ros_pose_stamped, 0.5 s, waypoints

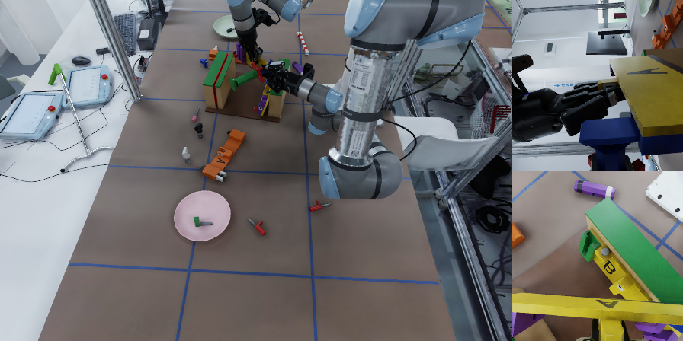R 433 -15 226, -20 -17 -97, -64 77 0, 21. L 395 94 257, 85 -53 1, 3 3 -100, 26. Camera 377 1112 1026, 3 -58 -82, -100 -4 0
right_pose: {position: {x: 0.4334, y: -0.0153, z: 0.2261}, orientation: {x: 0.339, y: -0.932, z: 0.045, w: 0.121}}
right_gripper: {position: 0.0213}
left_pose: {position: {x: 0.3951, y: 0.0938, z: 0.2571}, orientation: {x: -0.328, y: 0.623, z: -0.614, w: 0.356}}
left_gripper: {position: 0.0260}

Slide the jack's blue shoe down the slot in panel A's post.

right_pose: {position: {x: 0.4339, y: -0.0156, z: 0.2267}, orientation: {x: 0.337, y: -0.933, z: 0.044, w: 0.121}}
right_gripper: {position: 0.0002}
left_pose: {position: {x: 0.3951, y: 0.0938, z: 0.2531}, orientation: {x: -0.328, y: 0.623, z: -0.615, w: 0.355}}
left_gripper: {position: 0.0004}
